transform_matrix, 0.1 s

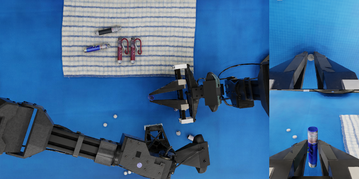R -44 -71 61, -10 99 -2, 99 10 1, 12. L -188 -74 12, 0 0 -100, -99 -11 0, 7. Camera -20 -14 860, 0 -1 -100, -2 -100 1
right matrix: -0.015 0.995 -0.102 -0.044 0.015 0.102 0.995 -0.071 1.000 0.013 -0.017 0.061; gripper: 0.012
left matrix: 0.114 -0.993 0.001 -0.188 -0.993 -0.114 0.002 -0.074 -0.002 -0.001 -1.000 0.012; gripper: 0.007

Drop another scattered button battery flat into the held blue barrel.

right matrix: -0.014 0.995 -0.102 -0.044 0.012 0.102 0.995 -0.071 1.000 0.013 -0.013 0.061; gripper: 0.000
left matrix: 0.119 -0.993 0.011 -0.184 -0.993 -0.119 0.014 -0.071 -0.012 -0.013 -1.000 0.014; gripper: 0.004
